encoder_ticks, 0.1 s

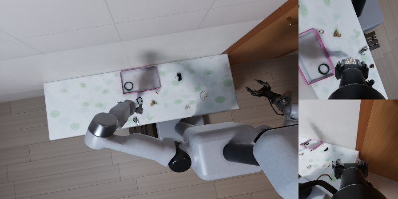R joints -120 58 82 114 31 -20 -51, 288 -438 231, 71 33 -62, 40 -92 -3, 88. L joints 119 33 -24 -110 -13 6 18, 255 421 66, 0 0 -100, -93 37 0, 53. Camera 212 297 1284, 8 -2 -100, -17 -99 0
683,2702,2987,3343,2397,1816,1471,88,3405,2425,1774,798,1905,2118,2254,53

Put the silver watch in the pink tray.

683,2702,2987,3343,2397,1816,1471,88,3395,2426,1801,777,1942,2119,2238,53
